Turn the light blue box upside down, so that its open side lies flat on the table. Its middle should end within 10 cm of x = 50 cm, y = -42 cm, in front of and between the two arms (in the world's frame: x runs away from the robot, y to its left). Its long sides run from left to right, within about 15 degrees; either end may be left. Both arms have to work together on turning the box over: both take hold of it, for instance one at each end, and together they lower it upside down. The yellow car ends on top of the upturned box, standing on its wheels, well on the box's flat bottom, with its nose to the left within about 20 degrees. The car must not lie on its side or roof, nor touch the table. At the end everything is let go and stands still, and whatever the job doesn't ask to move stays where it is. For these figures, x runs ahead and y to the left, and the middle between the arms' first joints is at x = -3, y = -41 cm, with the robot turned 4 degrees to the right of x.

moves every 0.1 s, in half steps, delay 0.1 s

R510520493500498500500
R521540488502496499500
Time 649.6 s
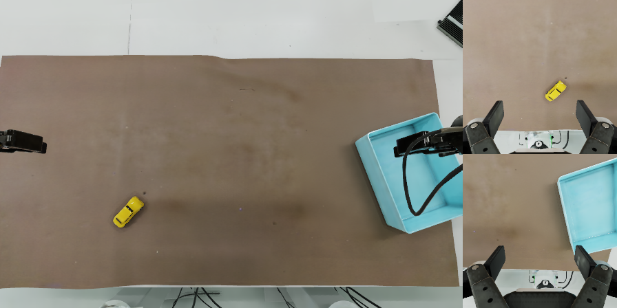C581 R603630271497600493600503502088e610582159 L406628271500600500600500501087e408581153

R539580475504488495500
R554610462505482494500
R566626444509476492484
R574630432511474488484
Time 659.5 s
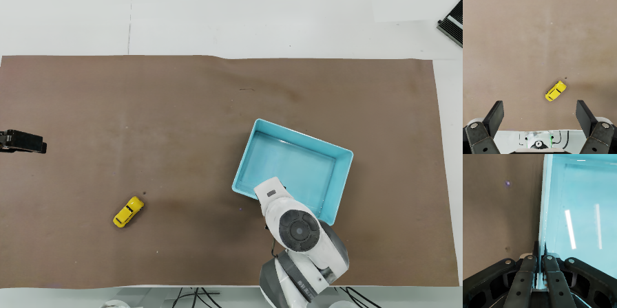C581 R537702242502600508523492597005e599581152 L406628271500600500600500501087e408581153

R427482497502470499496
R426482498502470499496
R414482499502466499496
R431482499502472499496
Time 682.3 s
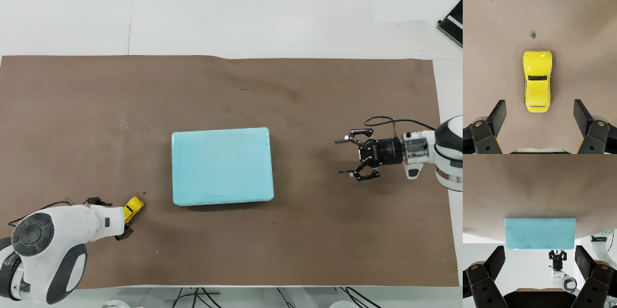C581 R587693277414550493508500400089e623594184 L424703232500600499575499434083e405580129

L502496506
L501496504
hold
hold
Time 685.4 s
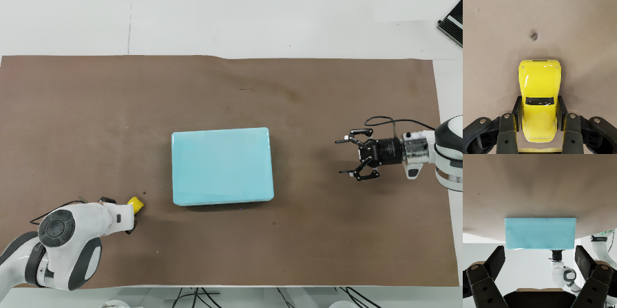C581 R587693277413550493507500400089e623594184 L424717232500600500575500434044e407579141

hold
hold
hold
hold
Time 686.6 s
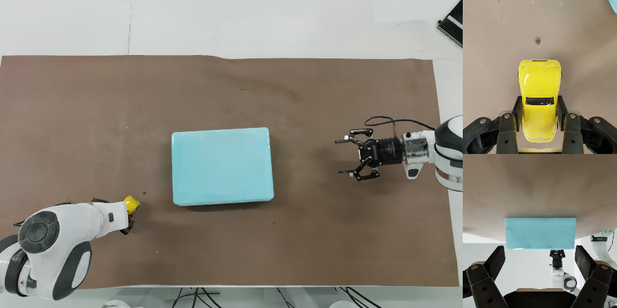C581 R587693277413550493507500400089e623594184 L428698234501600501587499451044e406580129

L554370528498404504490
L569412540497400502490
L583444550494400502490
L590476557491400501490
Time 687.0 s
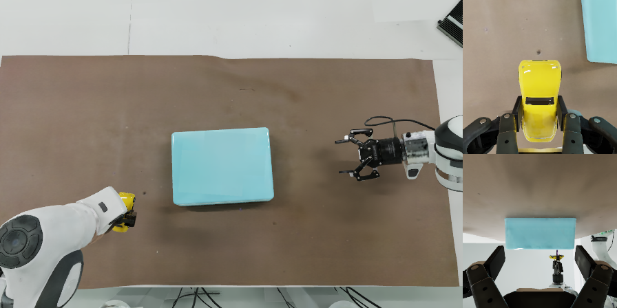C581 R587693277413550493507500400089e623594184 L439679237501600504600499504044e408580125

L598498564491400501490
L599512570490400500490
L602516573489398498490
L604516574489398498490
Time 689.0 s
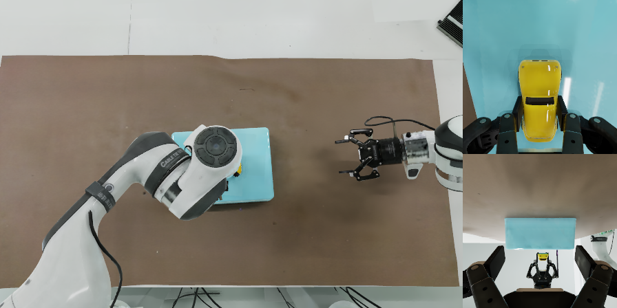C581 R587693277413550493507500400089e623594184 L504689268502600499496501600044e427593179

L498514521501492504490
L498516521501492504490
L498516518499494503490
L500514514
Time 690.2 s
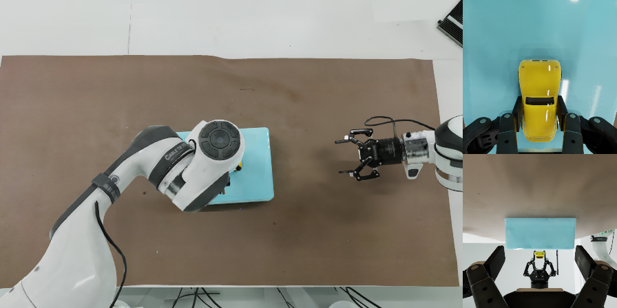C581 R587693277413550493507500400089e623594184 L504691271500600500493500600044e428596182

L495498496
L495498496
L495498496
L495498496
L495498496
L495498496
L495500496
L495502496
L496502498
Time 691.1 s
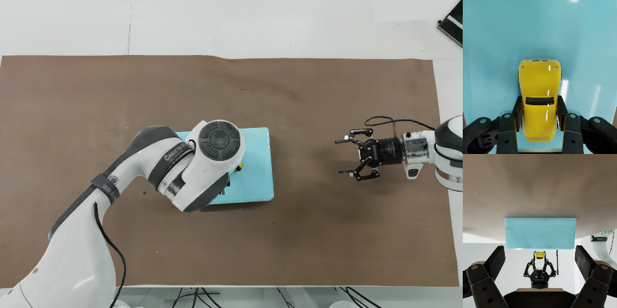C581 R587693277413550493507500400089e623594184 L503690271500600500493500600044e428595182

hold
hold
hold
hold
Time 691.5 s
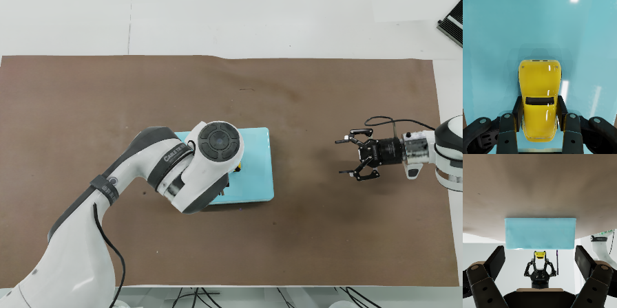C581 R587693277413550493507500400089e623594184 L503690271500600500493500600044e428595182

L501500502500500500526
L501500502500500500526
L501500502500500500526
L501500502500500500521
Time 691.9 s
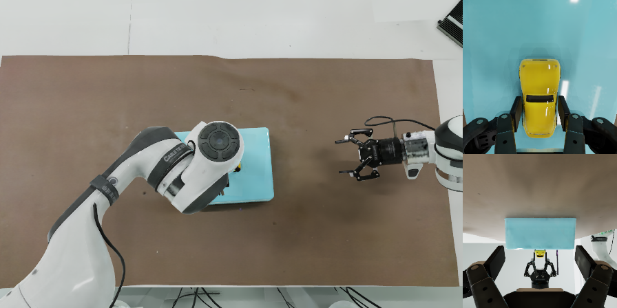C581 R587693277413550493507500400089e623594184 L503690271500600500493500600061e428595182

L501502502500500500508
hold
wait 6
L503488501500500500508
L503474501500500500508
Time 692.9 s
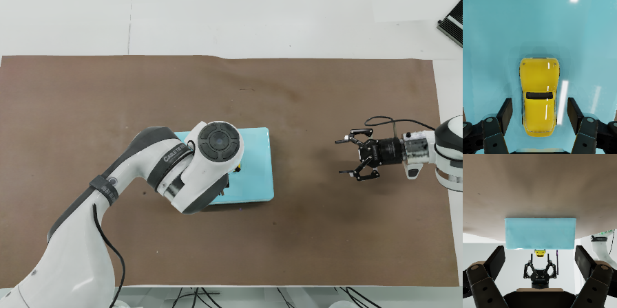C581 R587693277413550493507500400089e623594184 L503690271500600500493500600073e428595181

L501434502500500500518
L503394501500500500511
L502364499500500500510
L505350494
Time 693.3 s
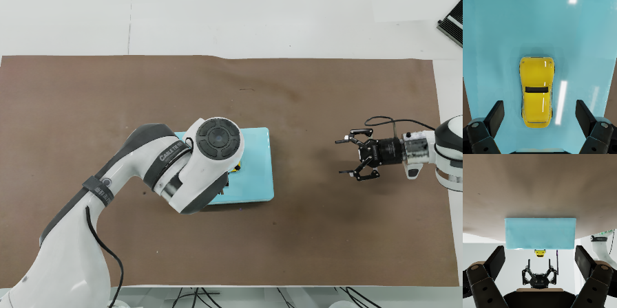C581 R587693277413550493507500400089e623594184 L502680272499600501492499600087e427594180

L510376490
L515406490495504496500
L519450489492504496500
L519478489491504494500
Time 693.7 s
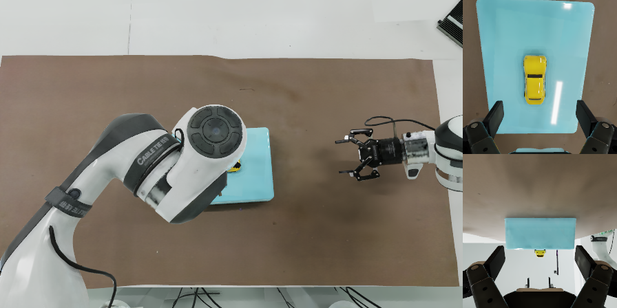C581 R587693277413550493507500400089e623594184 L501664272497600503491497600087e427592177

L519494492491504494500
L519498492491506494500
L519498492493506493500
L520498494493506493500
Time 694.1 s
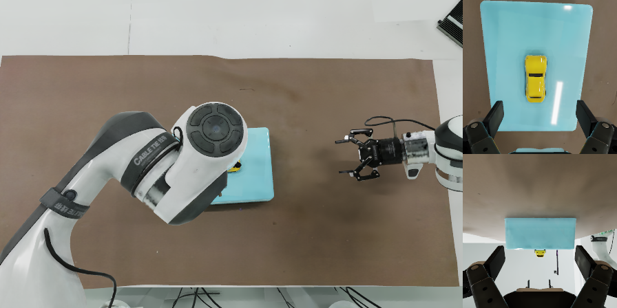C581 R587693277413550493507500400089e623594184 L501663271498600502491498600087e427592177

L517498496494504495500
L512498499
L508500502
L506500501
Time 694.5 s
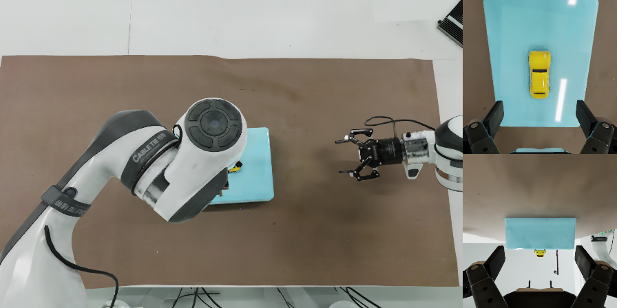C581 R587693277413550493507500400089e623594184 L503663271500600499493501600087e428593178

hold
hold
hold
hold
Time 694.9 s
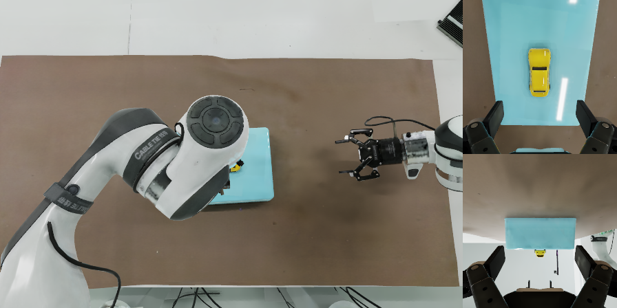C581 R587693277413550493507500400089e623594184 L504663271500600499493501600087e428593178

hold
hold
hold
hold
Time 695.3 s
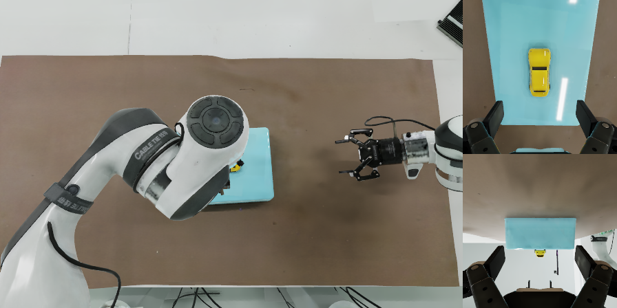C581 R587693277413550493507500400089e623594184 L504663271500600499493501600087e428593178

hold
hold
hold
hold
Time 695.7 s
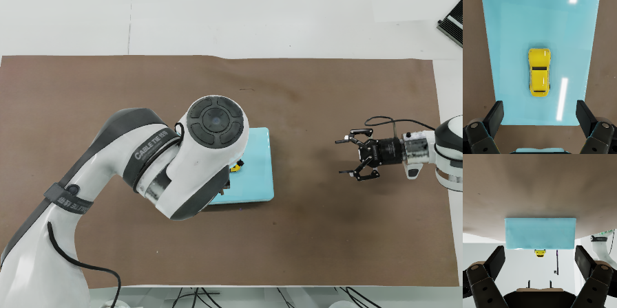C581 R587693277413550493507500400089e623594184 L504663271500600499493501600087e428593178

hold
hold
hold
hold
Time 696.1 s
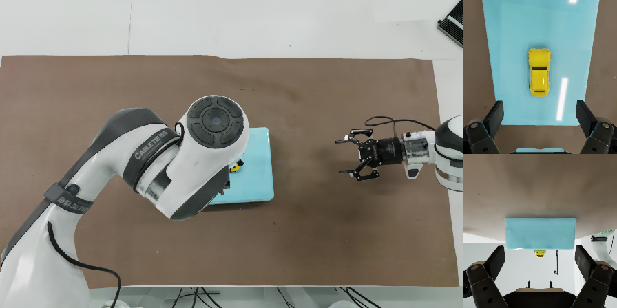C581 R587693277413550493507500400089e623594184 L504663271500600499493501600087e428593178

done
